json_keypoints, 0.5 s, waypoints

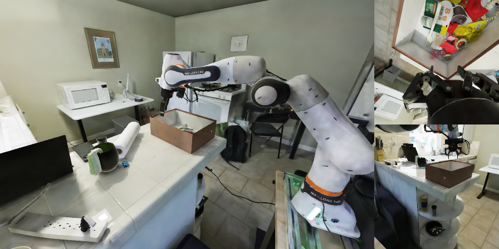R 825 0 150, 25 -1 -97, -43 90 -12, 75. Camera 262 676 471, 45 -79 -42, -86 -51 2
{"arm": {"points": [795.5, 1.3, 266.8, 845.4, -42.9, 156.1, 804.7, 42.8, 144.8]}}

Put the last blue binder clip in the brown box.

{"arm": {"points": [780.8, 64.7, 280.4, 832.9, 27.1, 168.8, 785.8, 107.3, 158.9]}}
